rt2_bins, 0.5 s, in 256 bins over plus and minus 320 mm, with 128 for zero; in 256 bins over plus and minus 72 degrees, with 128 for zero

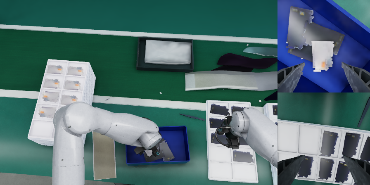R 321 -396 145, 0 0 -100, 100 6 0, 68. L 286 -37 69, 0 -5 -100, -62 78 -4, 67. Camera 74 -14 1277, 37 2 -93, 3 -100 -1

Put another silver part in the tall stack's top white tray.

0 128 127 128 128 128 128 44 128 127 125 128 128 128 46
